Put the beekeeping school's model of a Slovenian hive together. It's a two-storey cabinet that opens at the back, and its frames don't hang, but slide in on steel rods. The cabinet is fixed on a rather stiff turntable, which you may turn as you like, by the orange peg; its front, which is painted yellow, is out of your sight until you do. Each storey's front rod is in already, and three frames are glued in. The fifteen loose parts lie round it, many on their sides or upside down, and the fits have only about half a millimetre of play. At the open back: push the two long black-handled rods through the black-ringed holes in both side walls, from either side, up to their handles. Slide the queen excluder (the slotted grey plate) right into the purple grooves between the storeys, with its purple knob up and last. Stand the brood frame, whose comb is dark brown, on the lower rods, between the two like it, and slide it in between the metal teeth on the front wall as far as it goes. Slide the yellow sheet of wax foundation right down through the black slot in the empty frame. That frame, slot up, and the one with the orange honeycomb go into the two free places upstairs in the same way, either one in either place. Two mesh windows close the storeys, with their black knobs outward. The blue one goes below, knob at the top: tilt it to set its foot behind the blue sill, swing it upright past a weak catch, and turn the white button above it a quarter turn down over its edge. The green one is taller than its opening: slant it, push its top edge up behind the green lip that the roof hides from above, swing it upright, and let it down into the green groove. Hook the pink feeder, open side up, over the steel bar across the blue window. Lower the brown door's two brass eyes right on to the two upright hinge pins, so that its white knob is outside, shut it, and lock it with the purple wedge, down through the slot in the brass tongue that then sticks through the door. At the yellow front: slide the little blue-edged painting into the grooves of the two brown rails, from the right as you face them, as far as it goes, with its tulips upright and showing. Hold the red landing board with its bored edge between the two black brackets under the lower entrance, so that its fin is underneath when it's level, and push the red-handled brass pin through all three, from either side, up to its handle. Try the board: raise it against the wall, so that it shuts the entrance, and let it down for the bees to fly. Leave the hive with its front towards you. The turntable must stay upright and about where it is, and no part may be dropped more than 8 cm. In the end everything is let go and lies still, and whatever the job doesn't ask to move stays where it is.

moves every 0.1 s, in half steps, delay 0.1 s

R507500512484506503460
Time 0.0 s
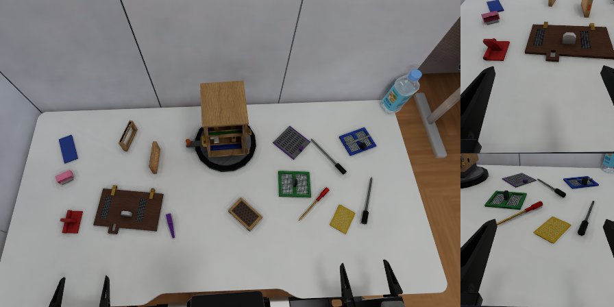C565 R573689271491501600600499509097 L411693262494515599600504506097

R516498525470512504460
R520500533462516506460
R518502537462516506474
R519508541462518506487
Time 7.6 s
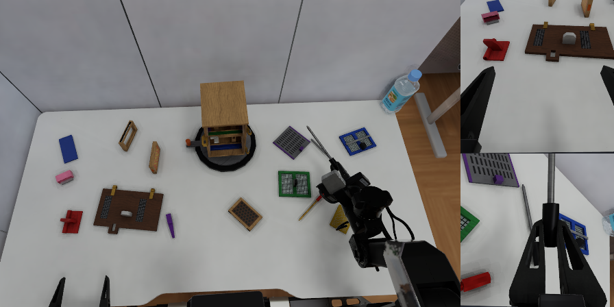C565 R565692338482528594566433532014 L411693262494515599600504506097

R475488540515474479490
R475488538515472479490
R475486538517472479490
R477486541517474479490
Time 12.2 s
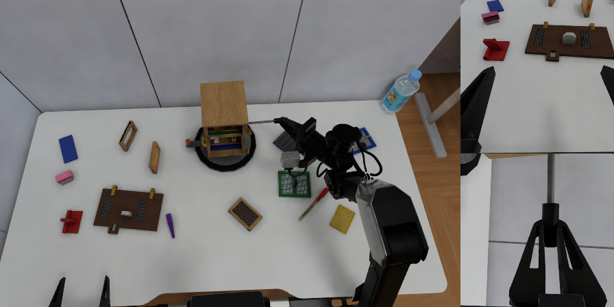C565 R529681362431515570496402518014 L411693262494515599600504506097

R484500499
R486500499
R484500499
R484500499
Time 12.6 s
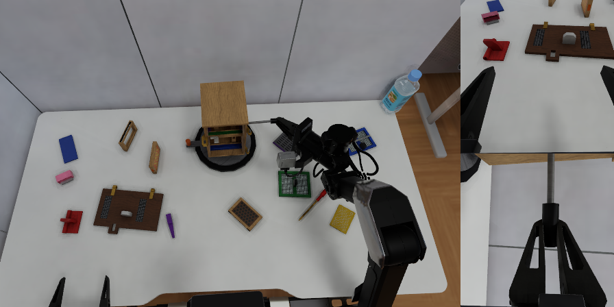C565 R527681362431515571496402518014 L411693262494515599600504506097

R484502499
R486500499
R484500499
R486500499
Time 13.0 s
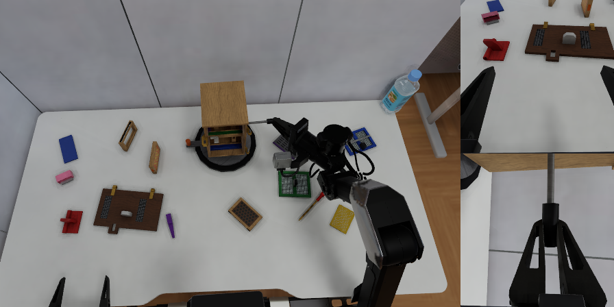C565 R524681362431515570496402518014 L411693262494515599600504506097

R486502499
R486500499
R486500499
R486500499
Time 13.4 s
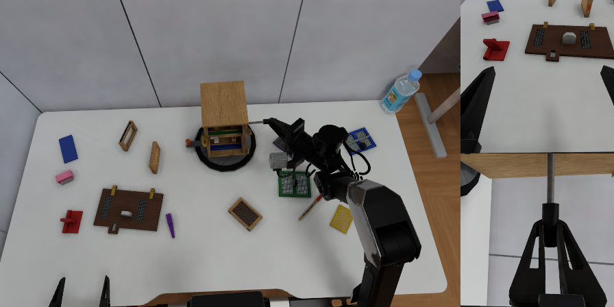C565 R522681362431515570496402518014 L411693262494515599600504506097

R484500499
R484502499
R484500499
R484500499
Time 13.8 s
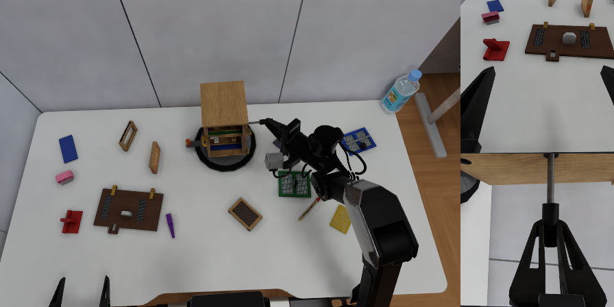C565 R519681362431515570496402518014 L411693262494515599600504506097

R486500499
R486502499500500502490
R484502499
R484500499500500504490
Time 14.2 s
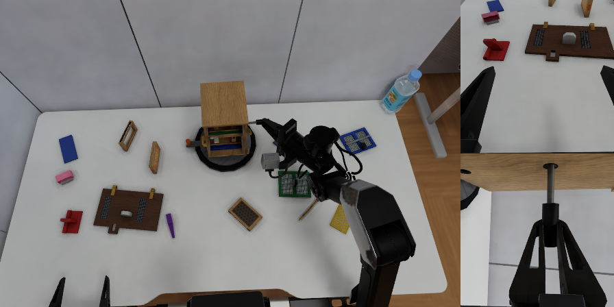C565 R517681361431515571497402518014 L411693262494515599600504506097

R486500499
R486500501
R486500499
R486500499
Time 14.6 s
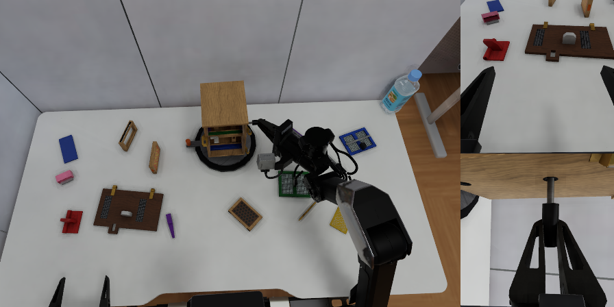C565 R514682361431515571498402518014 L411693262494515599600504506097

R486500499
R484500499
R484500499
R486500499
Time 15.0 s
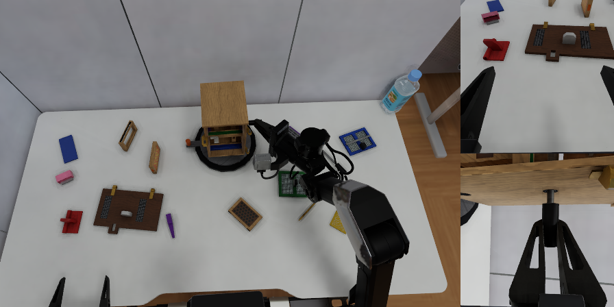C565 R512682361431514571498402518014 L411693262494515599600504506097

R486500499
R488500501
R490500499
R492500499
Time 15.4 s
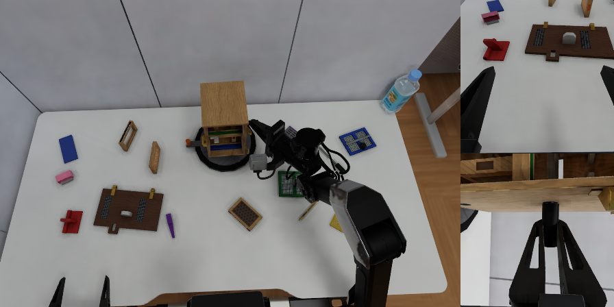C565 R510682361431514570498402518014 L411693262494515599600504506097

R490502499
R490500499
R492498499
R492498499
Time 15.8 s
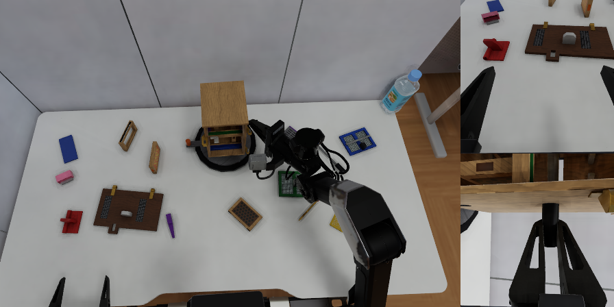C565 R510682361431515571498402518014 L411693262494515599600504506097

R492498499
R492498499
R492498499
R492498499
R492498499
R498496500502500500514
R504496500500502500512
R508498501500502500509
R506502500
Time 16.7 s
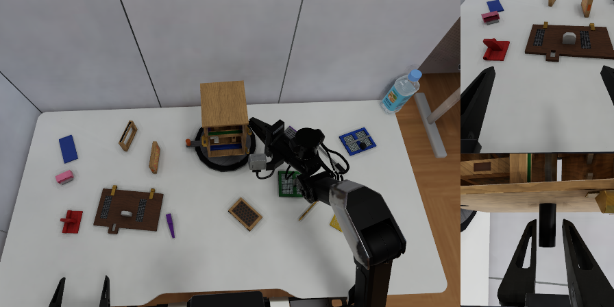C565 R510681361431514571498402517025 L411693262494515599600504506097

R500508500
R500508502
R500508502
R500506500
R502506500
R502506500
R502506500
R500506500
R500504500
R500504500
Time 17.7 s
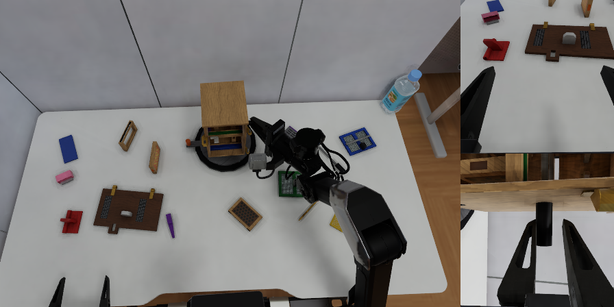C565 R510681361432514572498401517025 L411693262494515599600504506097

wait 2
R517498481498498500500
R534496464
R553486459492504505500
R563478462487508511500
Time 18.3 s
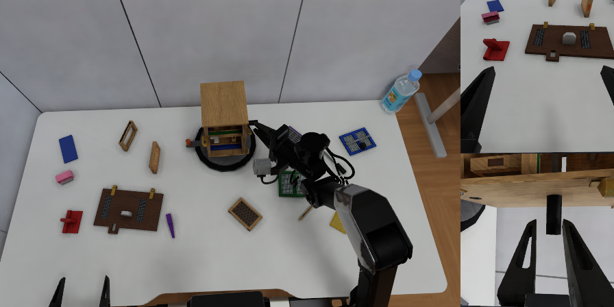C565 R515681356431516571499402521025 L411693262494515599600504506097

R566496470479512517513
R568518478473516520513
R565530482471516520507
R565532482471516520500
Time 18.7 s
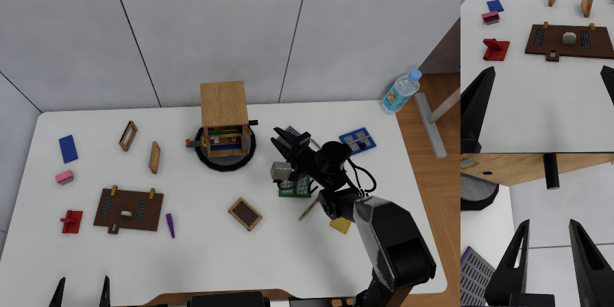C565 R528684351436521574515409538037 L411693262494515599600504506097

R565526482471516520500
R565526482471518520500
R565528482471518522500
R565530482471516522500
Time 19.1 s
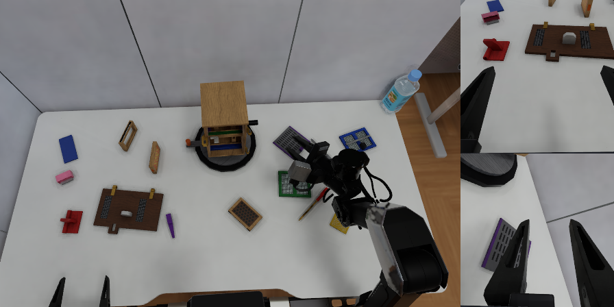C565 R540689348441527576534423554037 L411693262494515599600504506097

R565530482471516520500
R565528484471518520500
R565528482471518520500
R567528482471516520500
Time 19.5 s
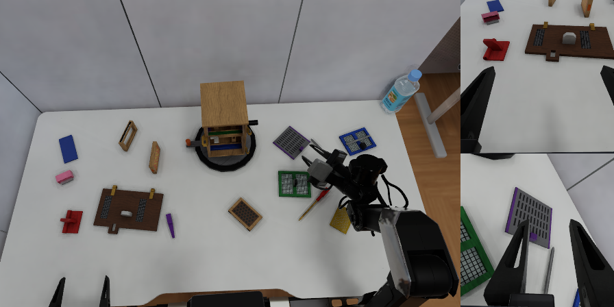C565 R552696344445535576551442564037 L411693262494515599600504506097

R567526484471516522500
R567524488471518522500
R567526488471518520500
R567526486471518520500
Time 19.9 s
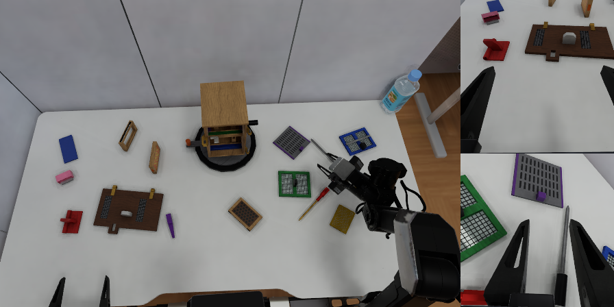C565 R564702341448544573566466567037 L411693262494515599600504506097

R543514493483512513500
R536514494485510511500
R537516492483510513500
R543518493483512513500
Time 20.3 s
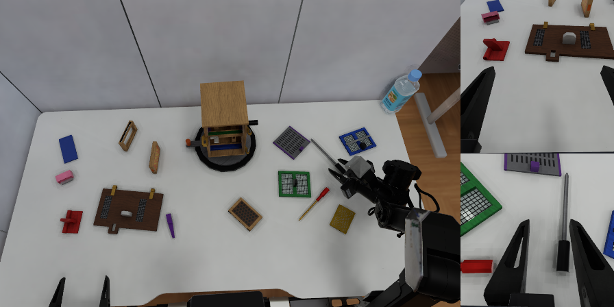C565 R573706338449549571574482565037 L411693262494515599600504506097

R526508498489506509500
R520506497491504507500
R520506497491506507500
R522508497491506507500
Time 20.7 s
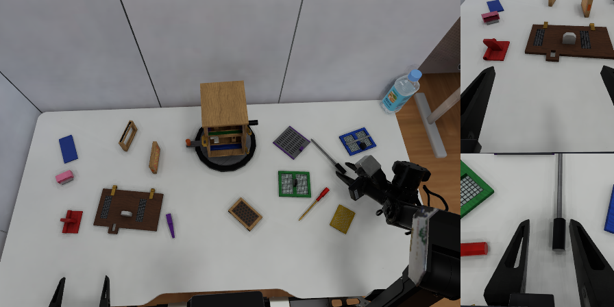C565 R578708337449551569578493563037 L411693262494515599600504506097

R518504497494504506500
R516504499494504504500
R516504499494504504500
R516504499496504506500
